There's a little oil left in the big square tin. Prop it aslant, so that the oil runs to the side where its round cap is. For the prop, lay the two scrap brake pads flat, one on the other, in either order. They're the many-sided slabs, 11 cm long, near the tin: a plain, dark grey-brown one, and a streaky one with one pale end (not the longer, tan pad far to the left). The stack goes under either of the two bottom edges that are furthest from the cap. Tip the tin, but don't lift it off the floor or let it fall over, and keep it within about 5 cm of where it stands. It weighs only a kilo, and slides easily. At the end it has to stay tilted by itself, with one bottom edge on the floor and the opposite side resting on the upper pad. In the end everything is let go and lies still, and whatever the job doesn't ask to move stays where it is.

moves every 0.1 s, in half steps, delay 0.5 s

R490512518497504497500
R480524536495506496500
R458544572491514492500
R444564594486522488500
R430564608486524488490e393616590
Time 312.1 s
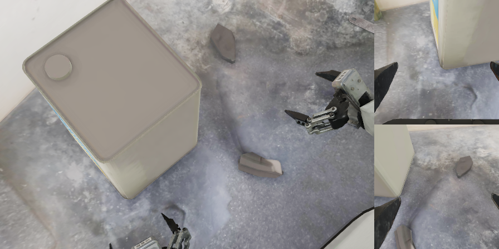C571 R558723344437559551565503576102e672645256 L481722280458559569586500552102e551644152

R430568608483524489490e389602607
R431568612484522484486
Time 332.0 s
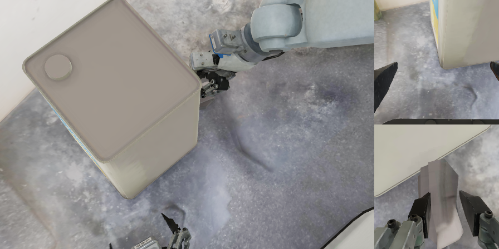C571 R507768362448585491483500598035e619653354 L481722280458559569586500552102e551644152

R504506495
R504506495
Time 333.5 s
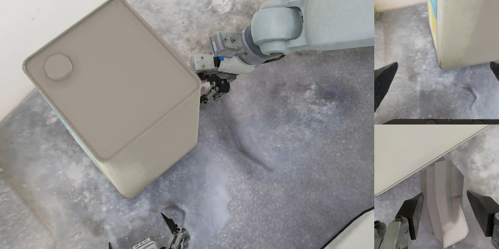C571 R508767361449586491483501599053e621652354 L479724280461559571588500548102e546645152

R479368503497466516517 L407580579502538510500
R474370499496464515524 L419576594502538510500
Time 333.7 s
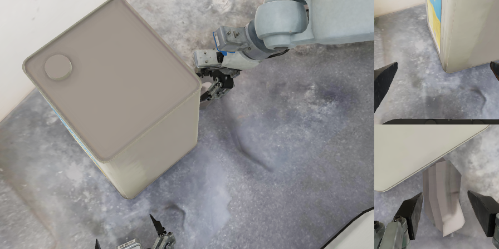C571 R509758362450586490482501598058e625649357 L470729282468556577593501537102e535649153

R471370497496466515516 L428572601501536511500
R471384497497468516511 L445562603502534510500
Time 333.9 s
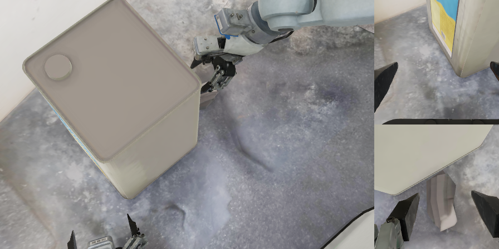C571 R507744361447583483474502596071e628643360 L459736287477553581597505524102e521655159

R471398494497468516500 L460554603504534508500
R476432498497478510500e476496506 L473540572500524506500
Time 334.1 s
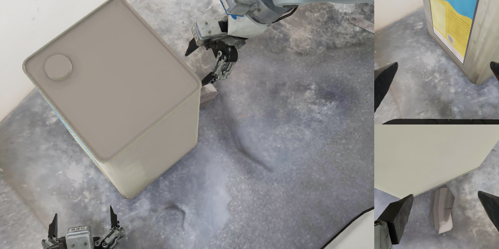C571 R506735361445581477465503594081e629639362 L453741293485552584599508513102e511660165

R479456500499486507500e480504502 L481526544499514504500
R489480501499494504500 L493516515499506502500
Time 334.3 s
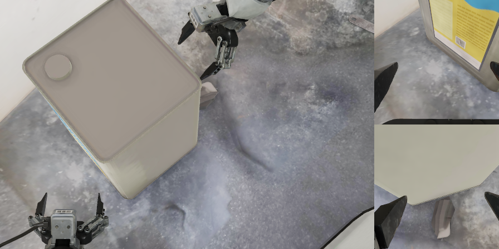C571 R503719359445576466450503587098e628633366 L444750306498550586599513495102e497666182

R496492502 L498508506
R497494503
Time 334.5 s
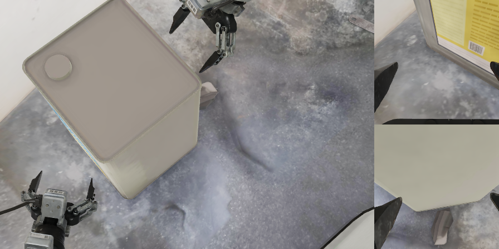C571 R501709357446573458440502580100e626630367 L442755316508548587597516482102e490669196

R497496503
R497496503
